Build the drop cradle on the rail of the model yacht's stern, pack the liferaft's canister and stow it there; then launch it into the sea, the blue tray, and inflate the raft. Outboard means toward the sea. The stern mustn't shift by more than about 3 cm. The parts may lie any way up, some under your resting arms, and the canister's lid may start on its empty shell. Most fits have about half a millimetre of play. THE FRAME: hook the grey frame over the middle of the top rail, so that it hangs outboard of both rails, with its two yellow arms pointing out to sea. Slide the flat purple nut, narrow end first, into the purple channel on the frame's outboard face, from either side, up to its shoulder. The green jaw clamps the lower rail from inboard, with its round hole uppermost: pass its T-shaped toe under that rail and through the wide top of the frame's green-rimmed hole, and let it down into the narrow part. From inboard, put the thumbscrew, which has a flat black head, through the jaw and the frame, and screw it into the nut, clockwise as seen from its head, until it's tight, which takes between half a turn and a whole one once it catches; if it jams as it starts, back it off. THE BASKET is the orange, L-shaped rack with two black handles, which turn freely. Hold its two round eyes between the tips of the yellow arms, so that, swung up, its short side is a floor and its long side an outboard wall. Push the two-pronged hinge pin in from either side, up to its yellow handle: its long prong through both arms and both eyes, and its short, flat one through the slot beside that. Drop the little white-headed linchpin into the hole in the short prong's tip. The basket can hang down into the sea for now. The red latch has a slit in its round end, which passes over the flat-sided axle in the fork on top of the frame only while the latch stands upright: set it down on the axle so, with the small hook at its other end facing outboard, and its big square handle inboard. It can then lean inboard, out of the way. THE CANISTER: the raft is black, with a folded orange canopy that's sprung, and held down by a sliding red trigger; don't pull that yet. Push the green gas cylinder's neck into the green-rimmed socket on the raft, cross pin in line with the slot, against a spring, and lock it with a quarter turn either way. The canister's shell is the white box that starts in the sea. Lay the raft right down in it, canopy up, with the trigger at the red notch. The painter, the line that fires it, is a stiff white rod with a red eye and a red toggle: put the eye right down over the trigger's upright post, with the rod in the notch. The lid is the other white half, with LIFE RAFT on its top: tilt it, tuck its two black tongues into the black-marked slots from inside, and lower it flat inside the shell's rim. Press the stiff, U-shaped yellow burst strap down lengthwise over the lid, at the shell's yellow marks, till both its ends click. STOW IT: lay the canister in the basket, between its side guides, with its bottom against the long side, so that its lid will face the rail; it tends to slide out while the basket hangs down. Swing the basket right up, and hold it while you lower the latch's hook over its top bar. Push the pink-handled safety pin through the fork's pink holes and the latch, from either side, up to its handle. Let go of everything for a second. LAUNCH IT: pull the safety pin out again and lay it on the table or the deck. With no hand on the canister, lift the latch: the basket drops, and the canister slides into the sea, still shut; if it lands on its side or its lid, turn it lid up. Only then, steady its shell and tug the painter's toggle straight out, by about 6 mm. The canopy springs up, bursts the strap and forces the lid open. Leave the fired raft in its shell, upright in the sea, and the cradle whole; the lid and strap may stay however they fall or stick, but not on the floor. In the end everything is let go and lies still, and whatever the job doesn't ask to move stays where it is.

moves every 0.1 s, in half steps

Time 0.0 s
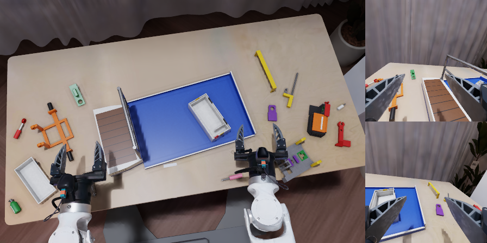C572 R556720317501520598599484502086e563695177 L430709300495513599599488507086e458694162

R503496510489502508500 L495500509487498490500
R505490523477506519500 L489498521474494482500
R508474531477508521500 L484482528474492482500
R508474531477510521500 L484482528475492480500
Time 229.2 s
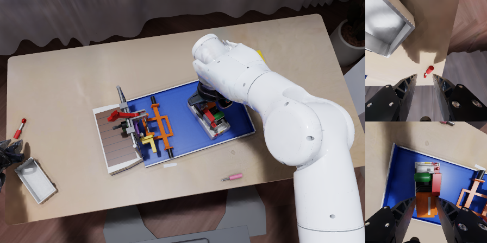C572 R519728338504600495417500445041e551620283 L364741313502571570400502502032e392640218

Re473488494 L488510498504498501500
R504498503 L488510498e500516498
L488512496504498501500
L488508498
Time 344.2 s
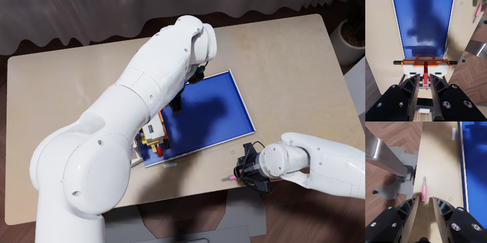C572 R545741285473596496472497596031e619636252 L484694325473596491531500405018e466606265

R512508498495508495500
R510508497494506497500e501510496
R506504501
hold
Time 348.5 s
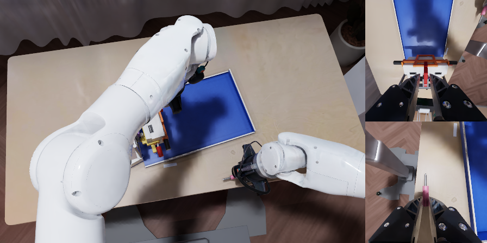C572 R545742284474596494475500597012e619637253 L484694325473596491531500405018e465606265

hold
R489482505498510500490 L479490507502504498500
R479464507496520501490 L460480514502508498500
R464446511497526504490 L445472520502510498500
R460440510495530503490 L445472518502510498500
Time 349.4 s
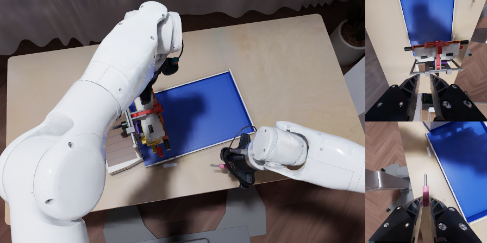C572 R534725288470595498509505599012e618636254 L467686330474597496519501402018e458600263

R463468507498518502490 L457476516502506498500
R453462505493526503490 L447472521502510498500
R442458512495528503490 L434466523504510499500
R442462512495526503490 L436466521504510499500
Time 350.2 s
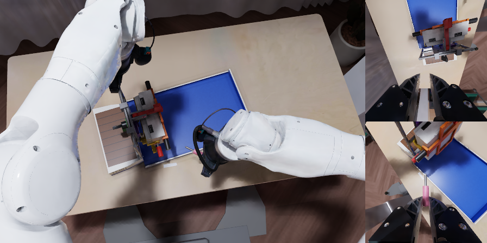C572 R515712292467594503544513589012e608635265 L454680335475597501511503401018e451598261

R437472517496526501490e445450545 Le516494498
R443474520498526500490 L496494501
R441478518498526502490
R441478516496528501490
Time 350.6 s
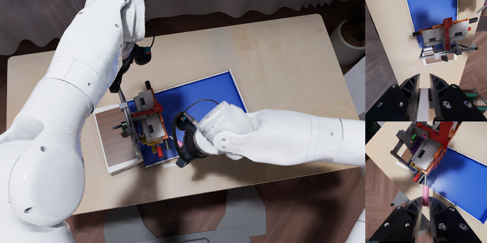C572 R501706296466594507563517576012e596627274 L454679335475597501511504401018e453597260

R439480515494530501490e439472530
R437482517496530501490
R443490518496532501490
R447496515496532501490
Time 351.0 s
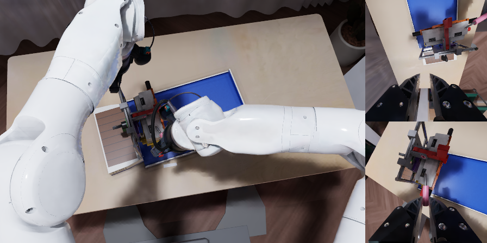C572 R489703300466593512579521557012e585623279 L454679335475597501511503401018e453597260

R467498507498520502490 Le514498500
R471502504496518501490 Le516498500
R473506506494522501490 L496500501
R471506504496520501490e472524510
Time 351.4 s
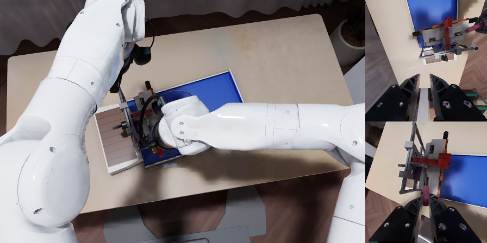C572 R483703302467593515587523544012e578624281 L454679335475597501510504401018e455596260

R482506501498512500490e487526506
R484506498496510501490
R486506500496510501490
R486506502498510502490
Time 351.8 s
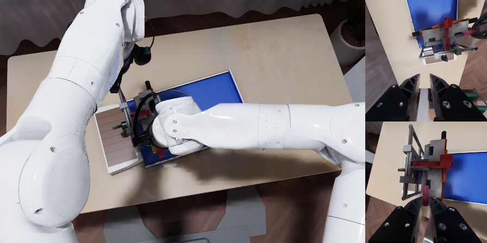C572 R480703303468593516590525536012e576628282 L454679335475597501511503401018e455596260

R484506502498512502490
R484506500498512500490e485530504
R486506500498510500490e487536504 Le514498500
R488506496496506501490 Le514498500
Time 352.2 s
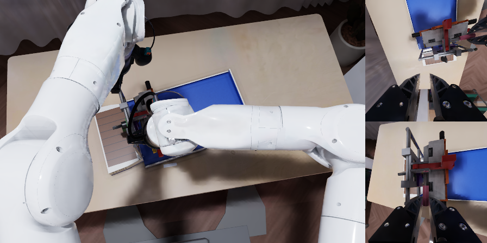C572 R477704303469593517592526529012e573631283 L454680335476597500511503401018e456596260

R496502497 L496494501
hold
hold
hold
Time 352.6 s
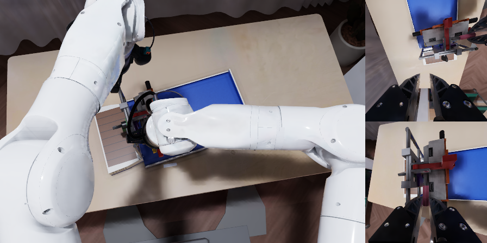C572 R477704303469593517592526528012e573632283 L454679335475597501511504401018e456596260

hold
hold
hold
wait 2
R502500500500498500490
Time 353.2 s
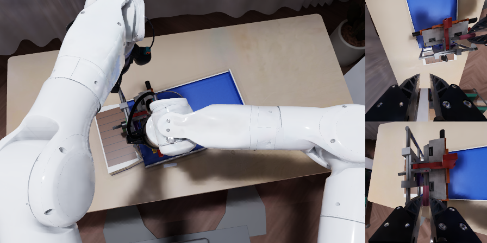C572 R477704303469593517592526528012e573632283 L454679335475597501511503401018e457596260

R504500503500496500490
R503500507
R501500508e504518499
R501500508e504522499
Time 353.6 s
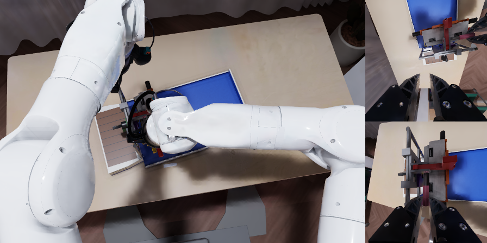C572 R477704304469593516592526530012e573633283 L454679335475597501511503401018e457596260

R499502504
R501500506
R501500506
R499500506
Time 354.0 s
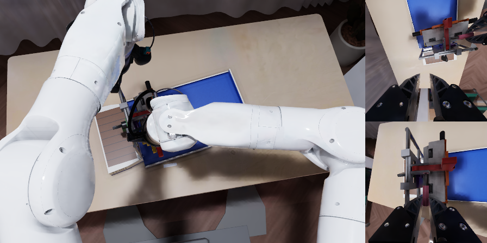C572 R477705304468594516592526529012e573635283 L454679335475597501511503401018e457596260

R499500504e502516498
R499500504e502520498
hold
R499500506
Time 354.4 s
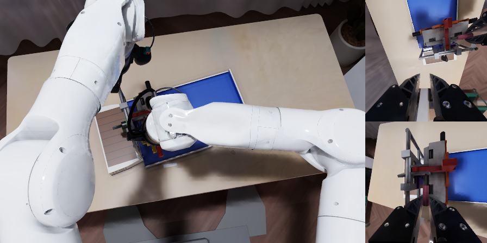C572 R477704305468593516592526530012e573637283 L454679335475597501511503401018e457596260

R499500508
R499500506
R499500506
R499500504e502514498
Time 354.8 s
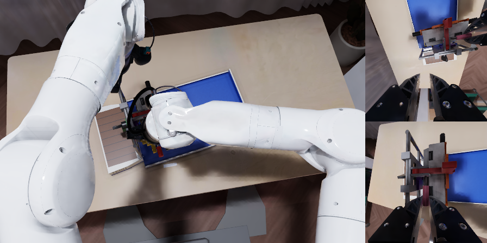C572 R477704306468593516592526530012e573638283 L454679335475597501511503401018e457596260

Re502514498
hold
hold
hold
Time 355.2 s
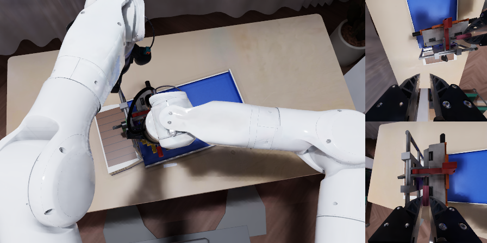C572 R477704306468593516592526530012e573639283 L454679335475597501511503401018e457596260

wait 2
R502500502
R502498502
R499498508
R498500512
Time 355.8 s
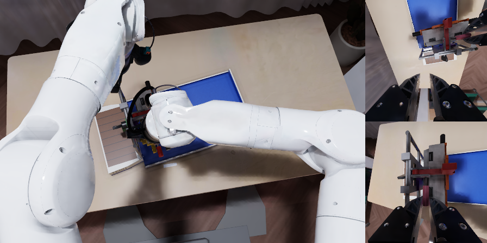C572 R477704306468593516592526530012e573639283 L454679335475597501511503401018e457596260

R496500514
R496500514
R496500514
R496500514e496512499
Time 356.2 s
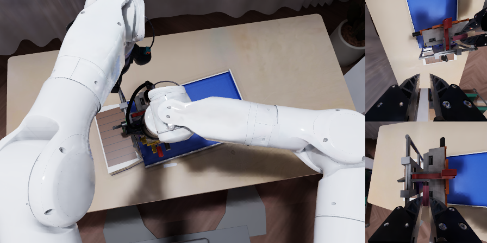C572 R476704309468593516592526530012e572639283 L454679335475597501511503401018e457596260

R496500516e496514499
R496500514
R499500508
R499500504
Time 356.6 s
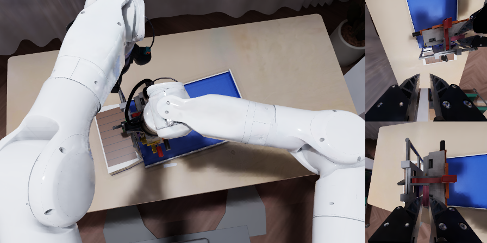C572 R475704311468593516592526530012e571641283 L454679335475597501511503401018e457596260

hold
hold
R500500502500500500514
R500500502500500500509
R500500502500500500506
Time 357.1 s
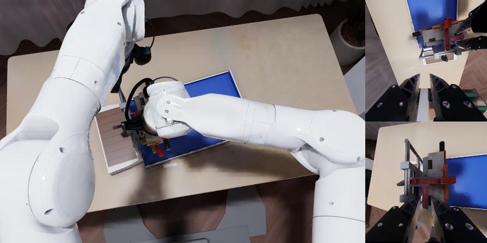C572 R475704311468593516592526529021e571641283 L454679335475597501511503401018e457596260

hold
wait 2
R505480497
R509460495
R506468499
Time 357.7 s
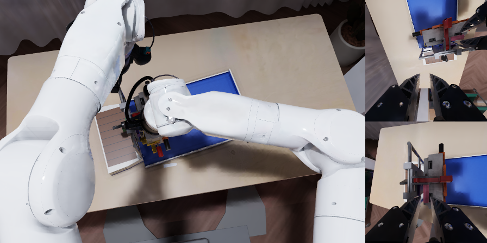C572 R476700311468593516592526530021e571639283 L454679335475597501511503401018e457596260

R502488500
hold
hold
hold
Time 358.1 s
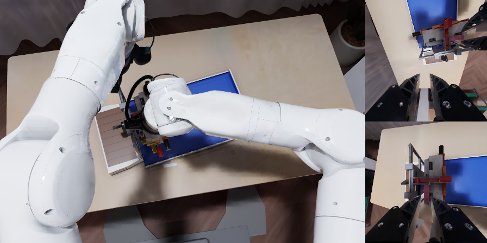C572 R476699310468593516592526530021e572639283 L454679335475597501511503401018e457596260

hold
hold
hold
hold
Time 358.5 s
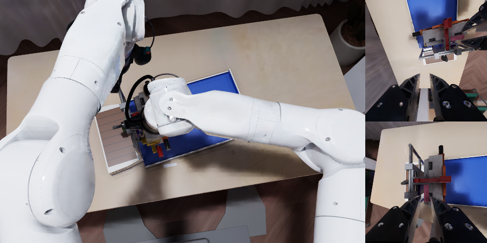C572 R476699310468593516592526530021e572639283 L454679335475597501511503401018e457596260

hold
hold
hold
hold
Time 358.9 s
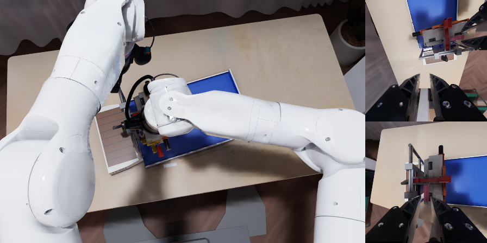C572 R476699310468593516592526530021e572639283 L454679335475597501511503401018e457596260

hold
hold
hold
R500508500504500501500
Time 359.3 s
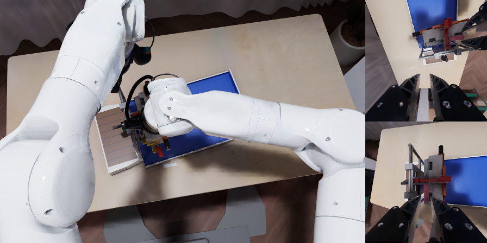C572 R476700311468593517592526530021e572639283 L454679335475597501511503401018e457596260

R500514500508500503500
R499514496
R498514498
R494514501
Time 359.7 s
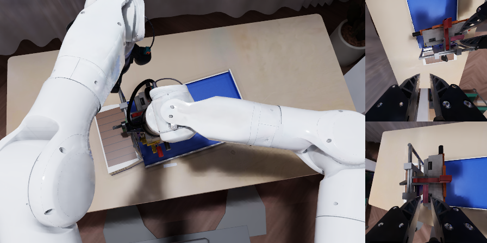C572 R476701311467592519592526531021e573640283 L454679335475597501511503401018e457596260

R493516503
R494514501
R496512501
R496510501
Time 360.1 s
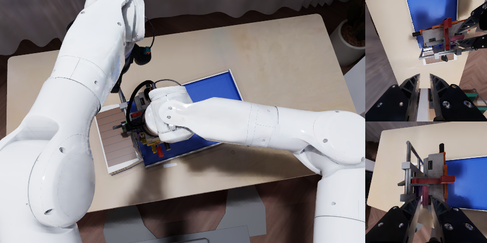C572 R476704311467592519592526530021e572641283 L454679335475597501511503401018e457596260

R496506501500500500479
R496504499500500500480
R498502500500500500489
R498502500500500500489
R498502500500500500489
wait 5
R498500498
R501500492
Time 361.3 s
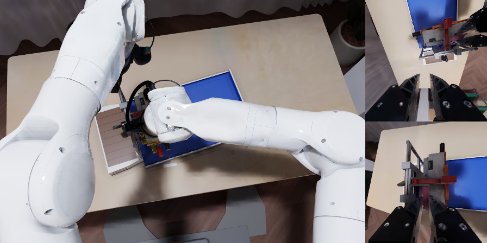C572 R475705311467592520592526530012e572641283 L454679335475597501511503401018e457596260

R502500488
R504500484
R505500482
R502500486
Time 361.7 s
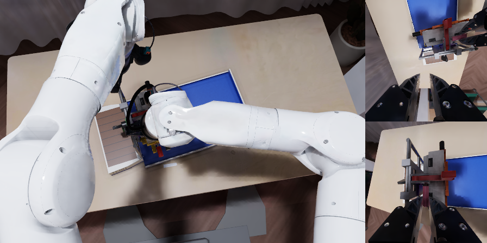C572 R476704309467592520592526530012e572641283 L454679335475597501511503401018e457596260

R501500492
R501500496
R501500496
R501500496
R501500496
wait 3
R502500488
R505502482
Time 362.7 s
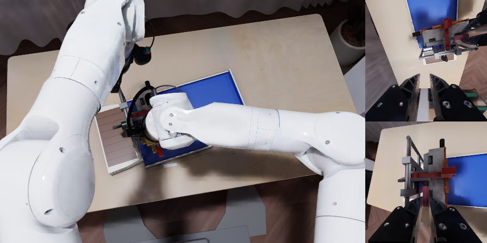C572 R476705307467592520592526530012e573641283 L454679335475597501511503401018e457596260

R505502480
R504502488
R503502490
R504502488
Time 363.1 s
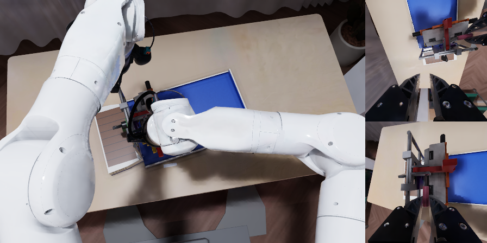C572 R477705304467592519591526531012e574642282 L454679335475597501511503401018e457596260

R506500487
R508500489
R507500495
hold
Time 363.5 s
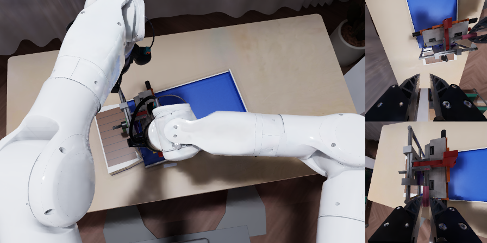C572 R477705302467592519591527531012e576642282 L454679335475597501511503401018e457596260

R501500504
R501500504
R501500504
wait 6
R514490488 L517510492499496496500
R528480474 L537518485499492492500
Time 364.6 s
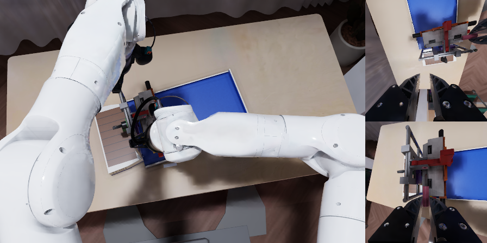C572 R479705301468593519592526530012e576642282 L455680335476597501512503401018e457596260

R533474466504492501490 L552526479500492488506
R533476468508484499490 L558528476502490486506
R522490475510474497490 L558526474502488486500
R509504481512468498490 L558526474500490486500
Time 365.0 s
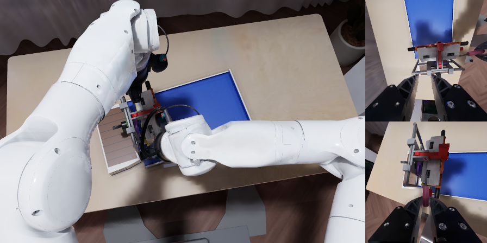C572 R485701295466592520587523544012e583640280 L467686330487599500521503402024e456594259

R501526478512466498490 L558526474500490484500
R500540470511466495490 L558528474500490484500
R503554462507468493490 L558528474500490486500
R501558462505470493490 L558528474500490486500
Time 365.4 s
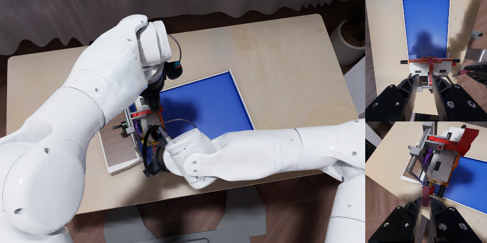C572 R485710290464591520575515565012e584643279 L479691326497600501529502404024e454594259

R502560460505470493490 L535518481497494492500e485510504
R502560460505468493490 L510508489e492506503
R502560460503470490490
R502560460502472488490
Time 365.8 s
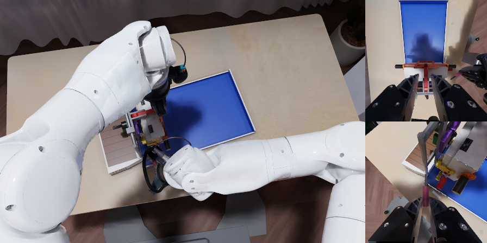C572 R485721283466593516560508580012e582647279 L482692324500600500531500405024e452595259

R501560464502472488490
R501560466502472486490e476528501
R501536478499484492490
R499532480497488493490
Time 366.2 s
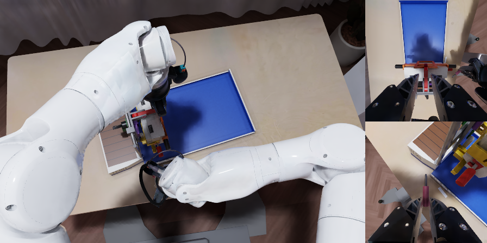C572 R485730278471595512548503588012e578651279 L482692324500600500531500405024e452595259

R500536484501486492490
R501540478499486492490
R500522486499492496490e481488507
R501518492499496496490e483484508
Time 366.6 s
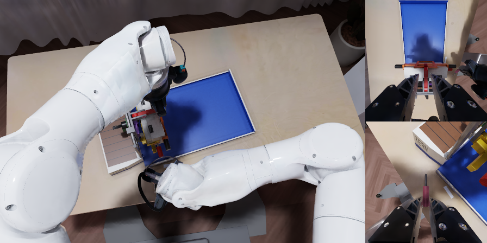C572 R485737275474596510540501592012e575652280 L482692324500600500531500405024e452595259

R500518498
R501520496 Le510494497
R501518496500498500490 Le510494497
R501516496 L499496504
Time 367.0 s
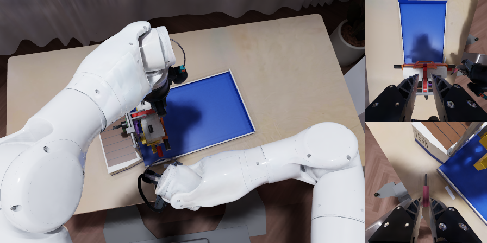C572 R485740275475596511539500592012e573652280 L482693324500600499531499405024e453595259

R501514494498498498490e487490506
R499514494e483486508
R500510500500496498490
R500506500
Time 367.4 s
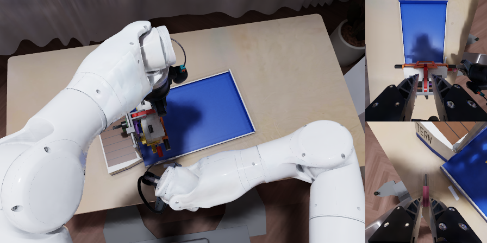C572 R485743274476597509538500593012e571651281 L482693324500600500531500405024e453595259

hold
hold
hold
R500508500
R500516500
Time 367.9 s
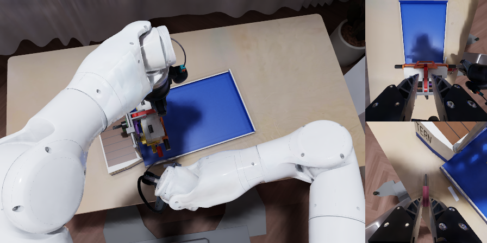C572 R485744275476597510537500593012e570651281 L482692324500600500531500405024e454595259

R500520498
R501512496
R500510498
R500512498
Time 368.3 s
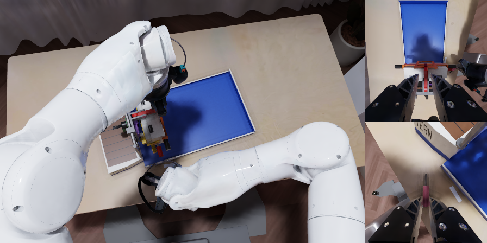C572 R485747275476597510537500593012e570652281 L482692324500600500531500405024e454595259

R500516498
R501516496
R500510498
R500504498
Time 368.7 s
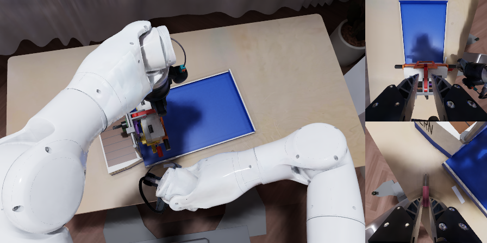C572 R485749274476597510537500593012e570654280 L482692324500600500531500405024e454595259

hold
hold
R498502498500502500514
R498502498500502500509
R500500498500500500506
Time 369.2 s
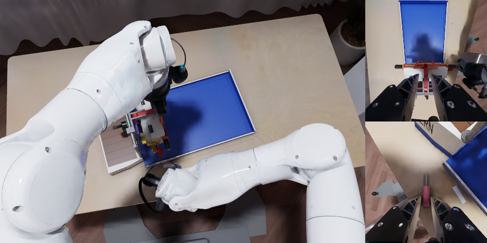C572 R485749274476597510538500593021e570654280 L482692324500600500531500405024e454595259

hold
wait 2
R504484499
R508470497
R506462499
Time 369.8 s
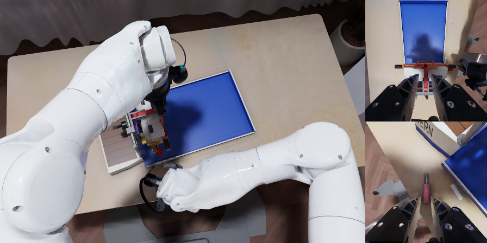C572 R486747274477597510538500593021e571653281 L482692324500600500531500405024e454595259

R506464499
R504478501
R502492500
hold
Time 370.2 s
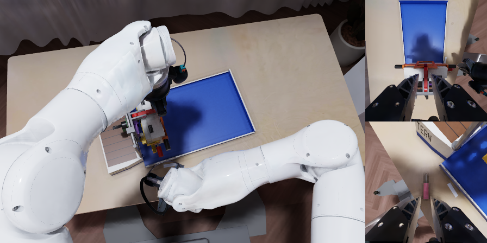C572 R487742273476597510537500593021e572650281 L482692324500600500531500405024e454595259

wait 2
L498514500
L498524500
L499528496
L499524496
